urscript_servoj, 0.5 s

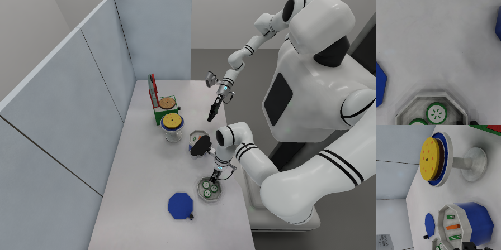R joints -1 77 -140 -93 -28 -24 145, 274 -107 115, 44 76 -47, -23 -41 -88, 0. L joints -46 -95 146 90 125 75 -214, 257 147 20, 0 0 -100, -58 -82 0, 14. Camera 375 431 730, 0 -64 -77, -100 -1 0
servoj([-0.0189, 1.3447, -2.4441, -1.6153, -0.4845, -0.4143, 2.5387]) # right
rq_move(255) # right
servoj([-0.7975, -1.6661, 2.5543, 1.5744, 2.1812, 1.3108, -3.7364]) # left
rq_move(198) # left

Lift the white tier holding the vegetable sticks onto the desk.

servoj([-0.9452, -1.6783, 2.4691, 1.6349, 2.0811, 1.4519, -3.8020]) # left
